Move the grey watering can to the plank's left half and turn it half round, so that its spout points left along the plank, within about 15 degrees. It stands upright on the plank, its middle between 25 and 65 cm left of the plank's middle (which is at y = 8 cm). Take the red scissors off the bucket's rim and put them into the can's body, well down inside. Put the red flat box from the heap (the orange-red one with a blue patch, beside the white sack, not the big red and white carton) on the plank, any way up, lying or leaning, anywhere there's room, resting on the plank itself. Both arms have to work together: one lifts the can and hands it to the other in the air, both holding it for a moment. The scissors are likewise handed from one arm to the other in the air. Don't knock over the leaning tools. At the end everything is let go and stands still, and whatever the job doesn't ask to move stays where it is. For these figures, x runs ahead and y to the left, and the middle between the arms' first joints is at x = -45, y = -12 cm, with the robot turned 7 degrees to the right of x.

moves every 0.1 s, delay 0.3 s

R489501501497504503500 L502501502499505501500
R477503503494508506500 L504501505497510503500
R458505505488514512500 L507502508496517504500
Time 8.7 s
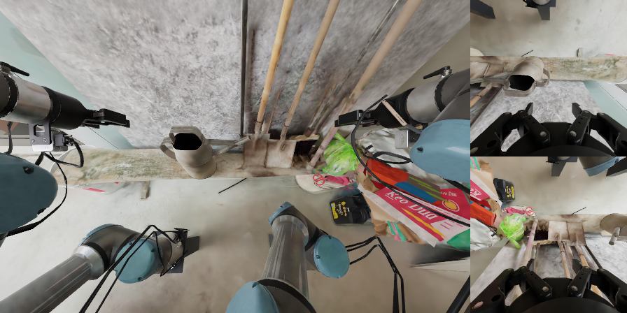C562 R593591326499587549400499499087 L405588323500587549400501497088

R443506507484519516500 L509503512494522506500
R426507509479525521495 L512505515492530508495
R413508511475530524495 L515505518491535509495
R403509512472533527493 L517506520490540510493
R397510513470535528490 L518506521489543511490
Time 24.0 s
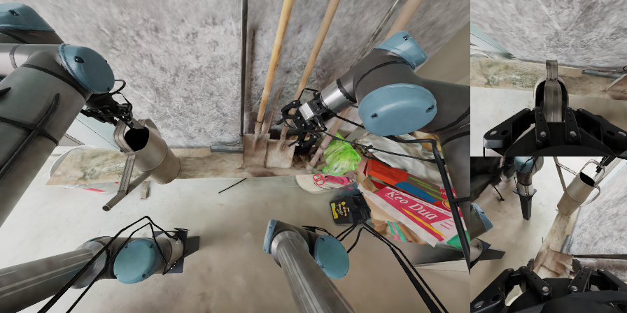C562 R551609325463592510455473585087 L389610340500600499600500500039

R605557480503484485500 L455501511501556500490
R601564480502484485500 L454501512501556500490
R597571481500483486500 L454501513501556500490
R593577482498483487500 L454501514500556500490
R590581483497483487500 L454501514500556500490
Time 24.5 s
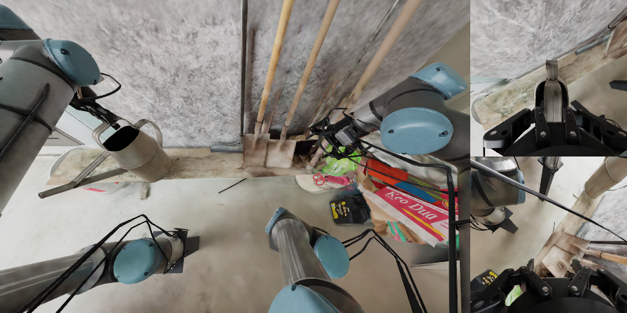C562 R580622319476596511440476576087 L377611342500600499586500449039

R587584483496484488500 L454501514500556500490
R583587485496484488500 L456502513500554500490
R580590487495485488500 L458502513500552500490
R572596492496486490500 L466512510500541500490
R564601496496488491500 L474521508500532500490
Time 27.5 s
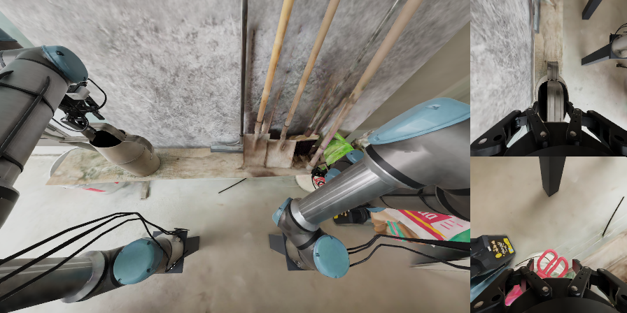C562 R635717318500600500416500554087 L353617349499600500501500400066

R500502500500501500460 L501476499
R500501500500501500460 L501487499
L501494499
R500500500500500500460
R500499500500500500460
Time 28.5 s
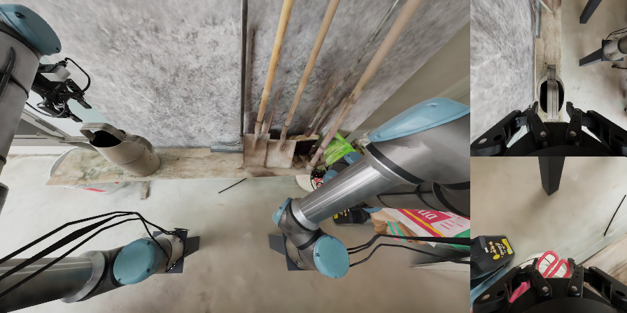C562 R635720318500600500416500555070 L353604349499600499501500400066

L500502501
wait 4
R494494498 L507500498500497499500
R487489495 L514498495500494498500
R472483491 L527496491499489496500
R460477488 L538493487499485495500
R453460488501498501490 L552489481499480493500
R451445488501497502490 L563487478499476492500
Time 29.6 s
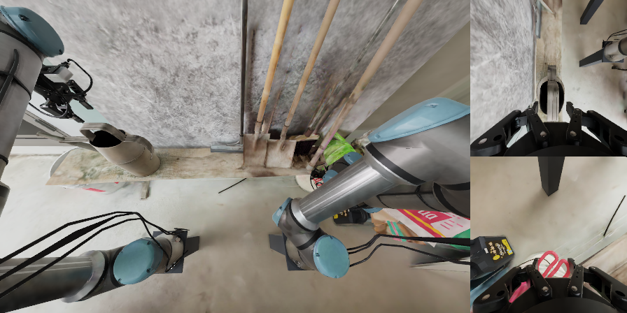C562 R633718317500600500416500555070 L355605349501600499504499400066

R450427490502495503490 L572486475498472491500
R451413491502494503490 L578485473498470491500
R449405493502493504490 L581485472498468490500
R447400493502493505490 L582485471498468490500
R441401496501494506490 L582485471497468490500
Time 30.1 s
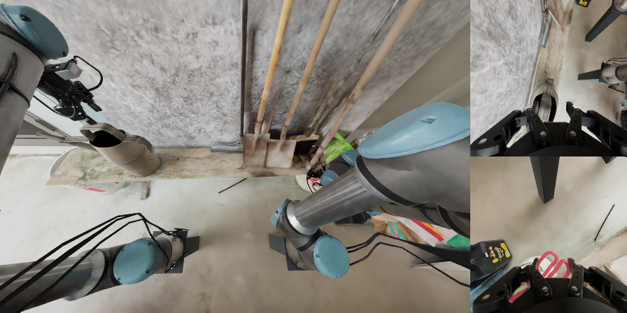C562 R619703314498600500415498553070 L372602343509600499527496404066

R435403499500494507490 L583485471497468490500
R426410503499496508490 L583485471497467490500
R419415506498497509490 L583485472497467489500
R411424509497499511490 L583485473497466488500
R405431512496501512490 L583486474496465487500
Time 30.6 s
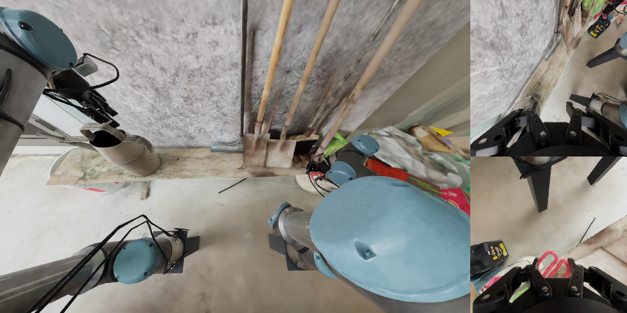C562 R603675313492600501412493547070 L397598335519598500556489418066

R400440515494502513490 L582488477495464485500
R396447518493503513490 L580489480494464483500
R393453520492504514490 L574492484493464480500
R392457521492504514490 L569494488492464478500
R391459521492504514490 L561496494491465476495
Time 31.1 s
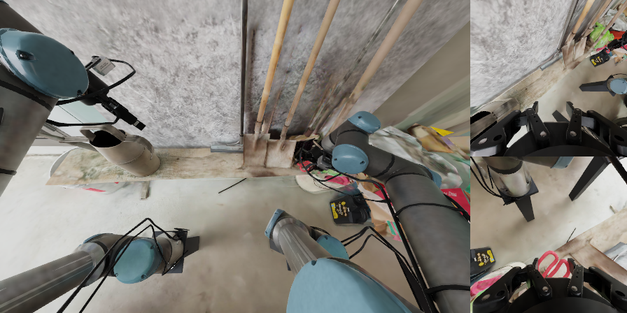C562 R579656317482598498413485547070 L419595328529595504578479441066

R390460522492504515490 L555498498490466474495
R390461522491504515490 L548500503490468473492
R390461522491505515490 L543502506490469472492
R390461522491505515490 L540505509490469471494
R390461522491505515490 L539507511490470471495
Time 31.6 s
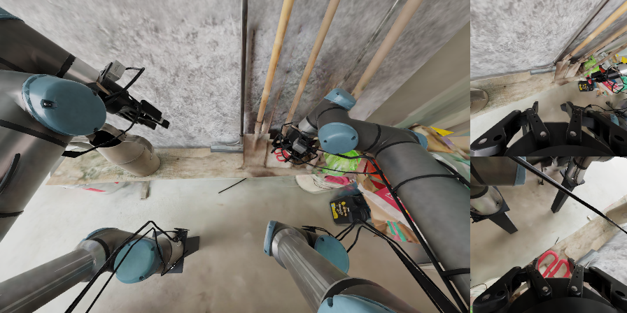C562 R543642325466593491419475553070 L441594326550586512586453479062

R390461522491505515490 L545515514490472473500
R390460522491504515490 L551523517491475475500
R396462521492504514490 L552530517494482482500
R402464520492504513490 L551535517496489488500
R416469516494503511490 L542533514498494493500
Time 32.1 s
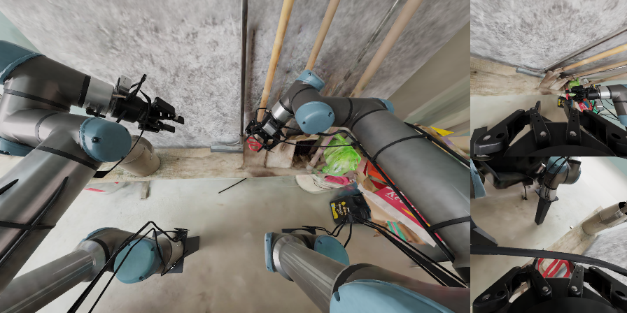C562 R511631333451586485426468559070 L454597330567571522571430510056

R428473514495503509490 L534528511499497497500
R450481509496502507490 L523519507
R468487505498501504490 L514512504
R482492502 L507506502
R491495501 L503503501
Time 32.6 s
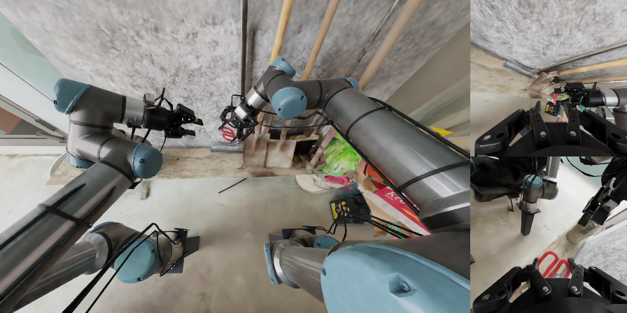C562 R485623339441578481432464564070 L467607334572564526562424519056

R496496500
R498497500
R499497499
R499497499
R499497499
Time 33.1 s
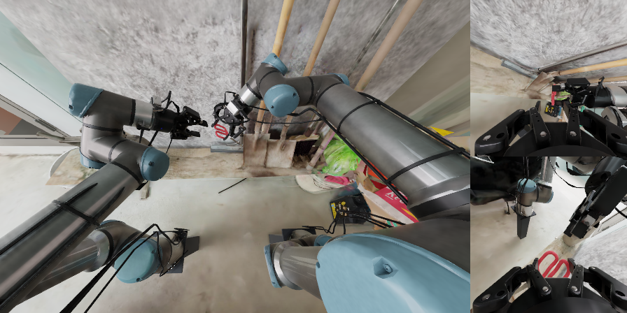C562 R481621340439577481433463565070 L469608334572564526562424519056

R499497499
R499497499
R500497499
R500498499
R500498499
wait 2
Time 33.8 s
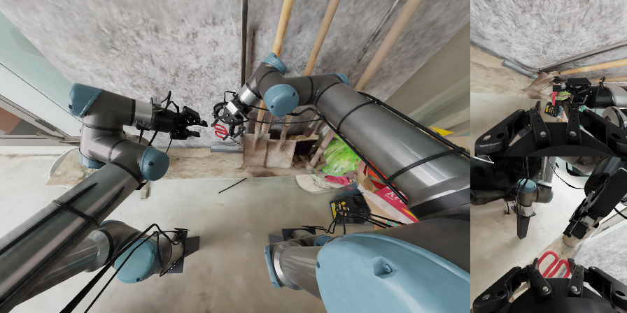C562 R481621339439577481433463565070 L469608334572565526562424519056

hold
L508506503
L516514506
L524522509
L530531512
L530531512
L529530511
L526527510
L524525509
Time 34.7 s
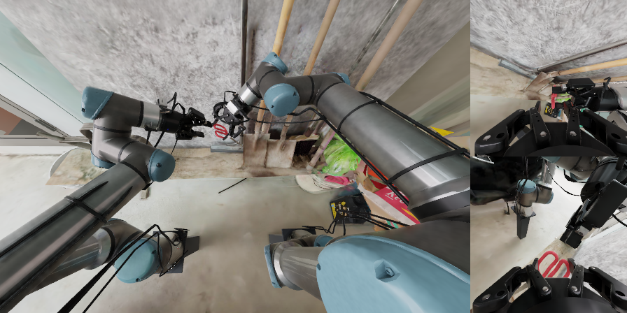C562 R481620339439577481433463565070 L475612337572564527561423519056

L517520506
L512515504
L507510502499500500460
L503507501499500500460
L502505501499500500460
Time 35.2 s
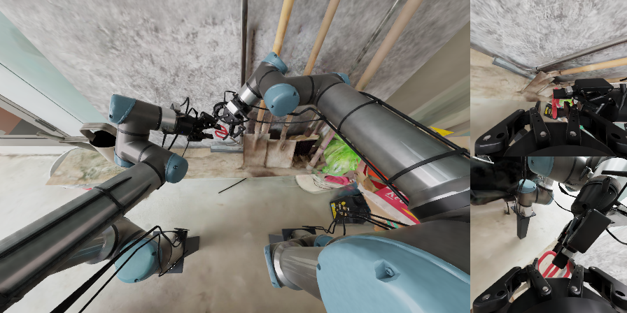C562 R481620339439577481433463565070 L482619339572564527561423519056

L501505501
L501504501499500500460
L500505500499500500472
L500505500499500500472
L500505500499500500473
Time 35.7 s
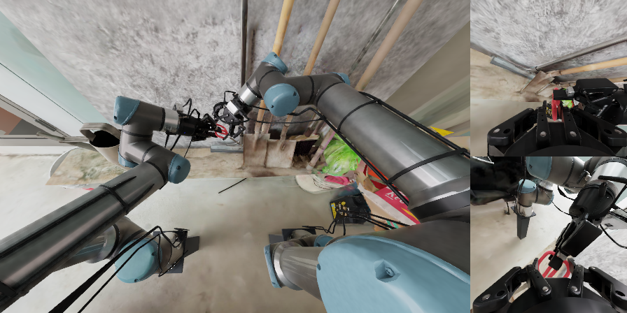C562 R481620339439577481433463565070 L483619339572564527561423519029

L500505500
L500505500
L500505500
L500504500
L500504500
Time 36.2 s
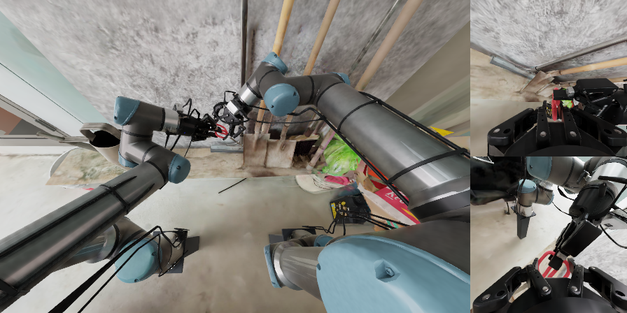C562 R481620339439577481433463565070 L483619339573563527561423519028

L499504500
L499504500
L499504500
L500504500
L500504500
R500500500500500500518 L500504500
R500500500500500500518 L500504500
R500500500500500500518 L500504500
R500500500500500500518 L500504500
R500500500500500500517 L500504500
